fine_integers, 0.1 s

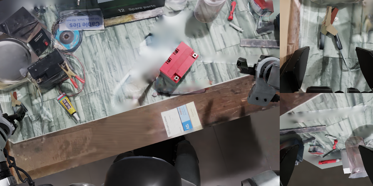R 337 -268 173, 37 -2 -93, 17 98 5, 81. L 186 451 60, 50 19 -85, 36 -93 0, 65. Camera 159 1 864, 13 6 -99, 4 -100 -5
33743,-26816,17294,2511,27452,161,8115,18598,45115,6013,-28789,-5373,-8312,6456

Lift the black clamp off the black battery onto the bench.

33744,-26803,17296,2520,27456,160,8143,18696,45133,5952,-28760,-5411,-8304,6549
